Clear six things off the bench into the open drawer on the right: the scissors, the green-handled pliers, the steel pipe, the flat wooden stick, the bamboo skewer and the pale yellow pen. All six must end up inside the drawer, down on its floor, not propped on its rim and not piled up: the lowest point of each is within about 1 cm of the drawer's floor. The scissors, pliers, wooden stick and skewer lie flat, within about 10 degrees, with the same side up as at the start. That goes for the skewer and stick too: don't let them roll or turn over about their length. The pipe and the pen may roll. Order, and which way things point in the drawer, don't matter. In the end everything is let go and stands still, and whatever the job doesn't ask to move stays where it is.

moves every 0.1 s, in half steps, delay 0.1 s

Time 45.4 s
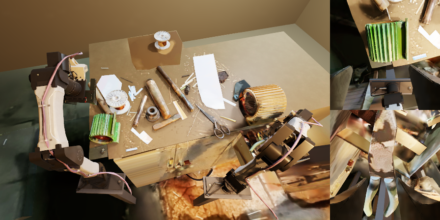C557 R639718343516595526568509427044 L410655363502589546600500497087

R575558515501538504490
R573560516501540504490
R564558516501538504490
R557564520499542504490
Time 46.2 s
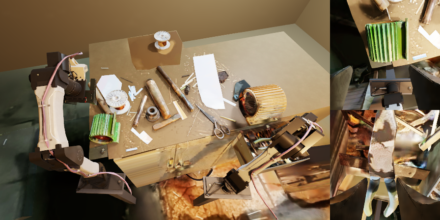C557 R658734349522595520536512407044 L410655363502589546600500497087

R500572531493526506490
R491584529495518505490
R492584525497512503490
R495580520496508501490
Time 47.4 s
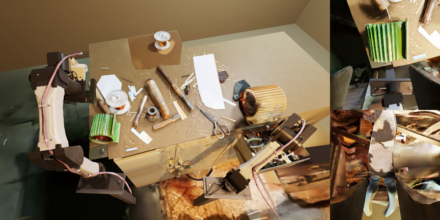C557 R659755356522596515523510403044 L410655363502589546600500497087

R492540500
R492540500
R490536501
R490532501
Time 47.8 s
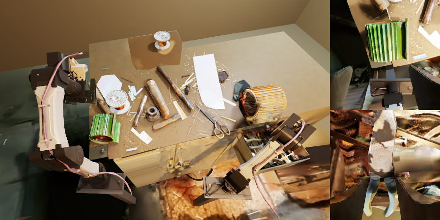C557 R659758356522596515522510403044 L410655363502589546600500497087

R492526500
R492524500
R492524500
R492524500
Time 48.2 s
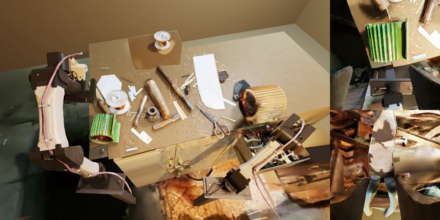C557 R659759356522596515522510403044 L410655363502589546600500497087

R491520498
R494512500
hold
hold
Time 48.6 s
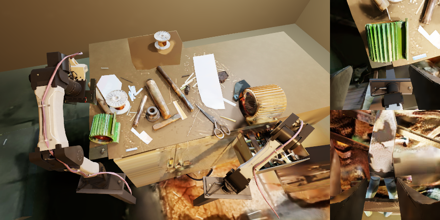C557 R657762356521597514523509403044 L410655363502589546600500497087

hold
hold
R500500500500500500514
R502500499500500500513
R500500500500500500512
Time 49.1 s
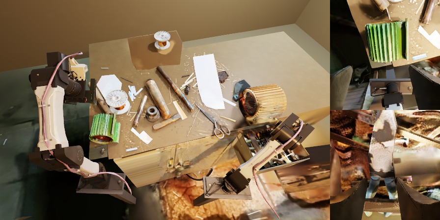C557 R658761357521597514523509403050 L410655363502589546600500497087

R497502497
R495502495
R495504495
R496478493
R497452490
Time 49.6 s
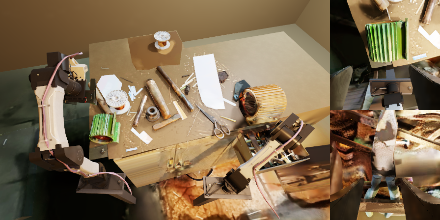C557 R658761357521597515523510403056 L410655363502589546600500497087

R499414482
R514374482505500495500
R505356480508502490500
R486364473508502492500
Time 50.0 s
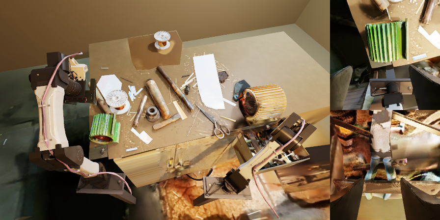C557 R656754355518598512522508403056 L410655363502589546600500497087

R443394464503502495500
R411420462
R403440464498502499494
R407448478498502499494
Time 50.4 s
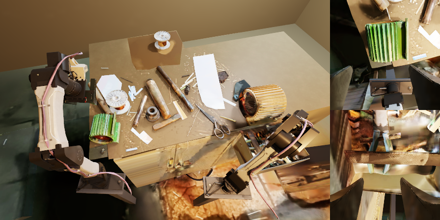C557 R648732351523596515522510403055 L410655363502589546600500497087

R420454478497502497500
R423458477495504497500
R421460476493502498500
R423462477493502496500
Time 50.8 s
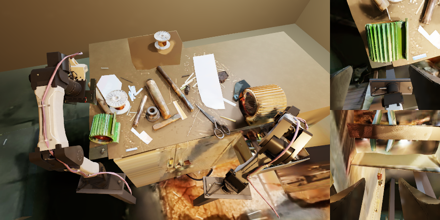C557 R635724349524596515524509403051 L410655363502589546600500497087

R421466478493502496500
R420468478493502496500
R420472480493502496500
R421476484495504495500
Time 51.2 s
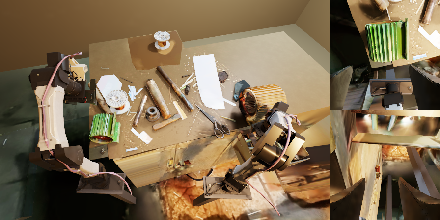C557 R622718349525596513527506404051 L410655363502589546600500497087

R419478485495504495500
R421482484495504495500
R421484484497504495500
R422486486497504495500
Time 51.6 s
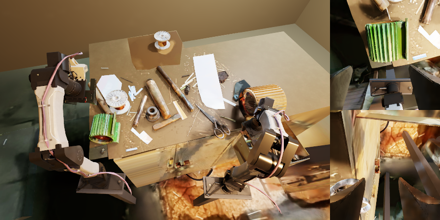C557 R608714349527596512530503405051 L410655363502589546600500497087

R424488485497504495500
R424490487498504494500
R422492488498504494500
R425492489498504494500
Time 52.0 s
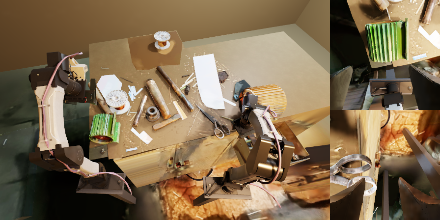C557 R593711350528595512533502406051 L410655363502589546600500497087

R425494491500506494500
R427490497502506493500
R430488500504506493500
R432484508504506493500
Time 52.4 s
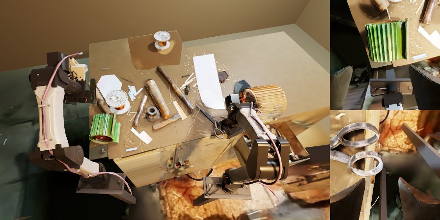C557 R578710349529595511537500407051 L410655363502589546600500497087

R429484515507506494500
R432488516505506495500
R429492515505504495500
R429494515505504495500
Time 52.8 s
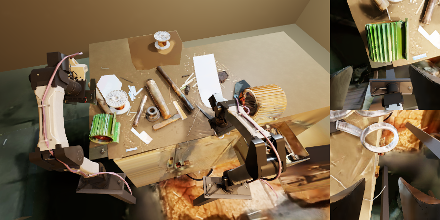C557 R564708351530594514539502408051 L410655363502589546600500497087

R429494515507504494500
R430494517507504494500
R429494519507504494500
R431496519507502494500
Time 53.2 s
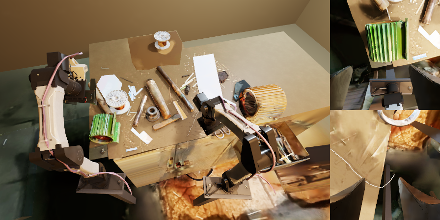C557 R550707354530594517542503409051 L410655363502589546600500497087

R431498521507502496500
R429498521509502495500
R433500520509502495500
R431502521509502495500
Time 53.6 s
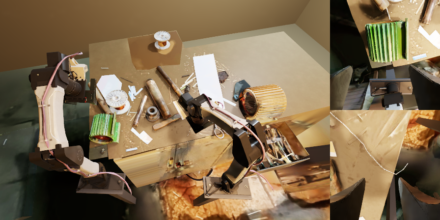C557 R536707357530593522544507411051 L410655363502589546600500497087

R432502525509500495500
R432502525509500495500
R434504524510500497500
R433506527512500497500
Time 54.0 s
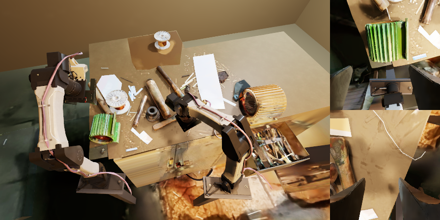C557 R522707360529592527546511412051 L410655363502589546600500497087

R435506526512500497500
R437508527512498497500
R445508525510498497500
R453508525510500497500
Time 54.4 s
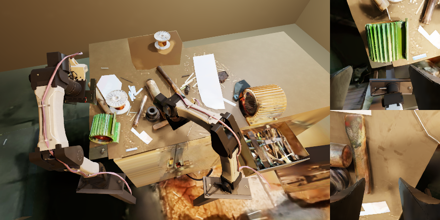C557 R509708364526591533548517414051 L410655363502589546600500497087

R462506521509500495500
R479506514507500494500
R485506512505500495500
R489506513505500495500
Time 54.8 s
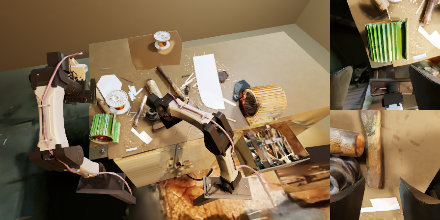C557 R501708367525590537549521415051 L410655363502589546600500497087

R489508511505500495500
R490510509503500495500
R490508509
R491508511503500495500
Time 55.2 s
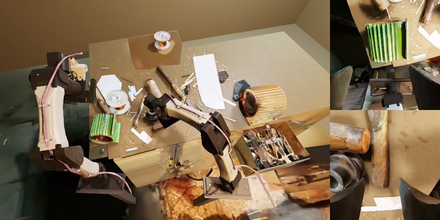C557 R499708368524589538549523416051 L410655363502589546600500497087

R492508508503500495500
R495508505503500495500
R501508504503500495500
R505506505502500493500
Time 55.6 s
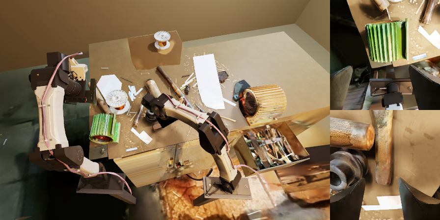C557 R496709369524589539549524416051 L410655363502589546600500497087

R509508502500500494500
R507508502500500494500
R507508502500500494500
R507506502
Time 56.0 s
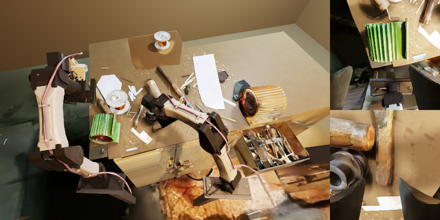C557 R496709369524588540549524416051 L410655363502589546600500497087

R503502503
hold
hold
hold
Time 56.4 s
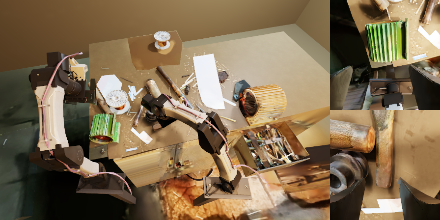C557 R497709370526588540549524416051 L410655363502589546600500497087

hold
R502524501
R503540503500502500500
R510554499498504499500
R517554493495504495500
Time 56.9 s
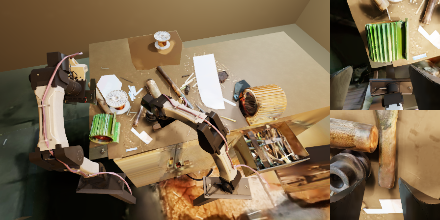C557 R495711371524588542549526417051 L410655363502589546600500497087

R515550496495504495500
R512542499495504497500
R512540499495504497500
R514538496495502497500
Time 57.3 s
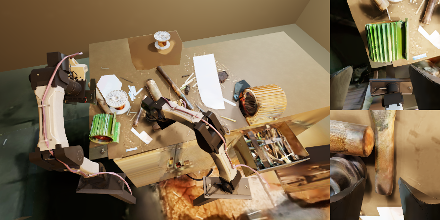C557 R495716371525588541549525416051 L410655363502589546600500497087

R514536496
R514536496495502497500
R514536496495502495500
R514536496495502495500
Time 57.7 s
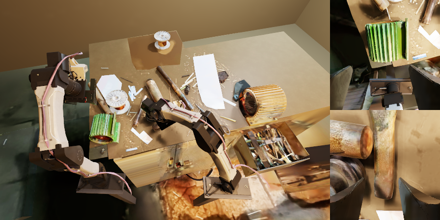C557 R495719372525588541549525416051 L410655363502589546600500497087

R514528496
R514520496
R514516496
R514516496
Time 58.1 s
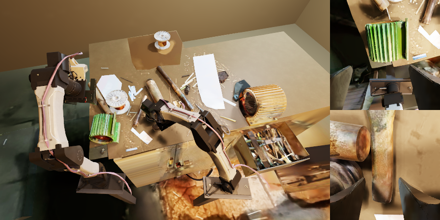C557 R495721372526588540549524416051 L410655363502589546600500497087

R513516494
R513516494
R514512496
R508506500
R506502500
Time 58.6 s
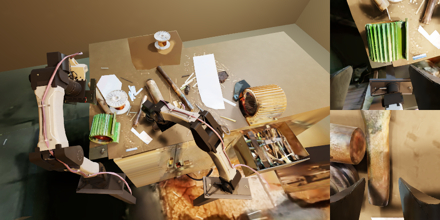C557 R496723371527588539549523416051 L410655363502589546600500497087

hold
hold
hold
hold
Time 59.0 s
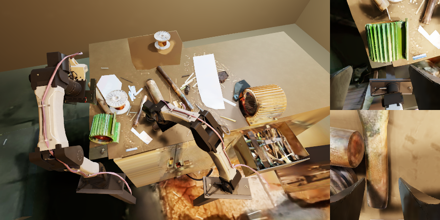C557 R497724371528588539549522416051 L410655363502589546600500497087

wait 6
R498498501501500502460
R498498501501500502460
R500496500501500502468
R503500497499500498488
